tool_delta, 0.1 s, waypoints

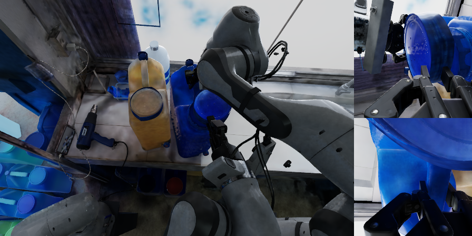R 75 619 441, -26 96 9, -96 -24 -16, 32. L 112 547 249, -18 33 92, 6 94 -33, 27. Camera 1034, 1 90 44, 100 -1 0

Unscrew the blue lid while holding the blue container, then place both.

R500499501500500500469 L502502499499502501473
